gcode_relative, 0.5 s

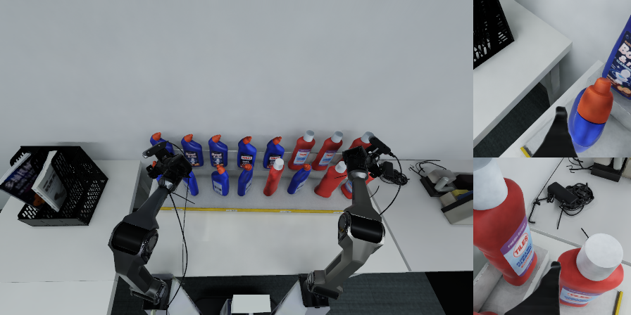R 413 -558 289, 30 -73 -62, -92 -39 2, 76. L 427 328 255, 47 63 -62, 75 -66 -10, 68. Camera -71 30 947, 62 -4 -79, -2 -100 3

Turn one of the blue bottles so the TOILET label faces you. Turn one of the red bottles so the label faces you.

T1 G91 G1 X7.9 Y-30.5 Z-25.8 A0.7 B0.1 C-5.5 S59.8
T2 G91 G1 X21.2 Y23.7 Z-27.1 A0.9 B0.0 C8.3 S52.4
